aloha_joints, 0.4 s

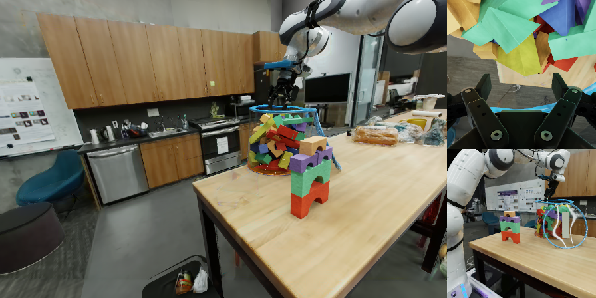R joints -16 29 -7 -61 27 88 68, 688 -142 286, 10 39 -91, -100 3 -9, 80. Camera 149 499 364, 81 -51 -29, -55 -83 -9
[-0.285, 0.503, -0.124, -1.070, 0.471, 1.544, 1.185, 0.90]

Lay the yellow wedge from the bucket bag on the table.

[-0.265, 0.496, -0.118, -1.147, 0.457, 1.586, 1.182, 0.91]
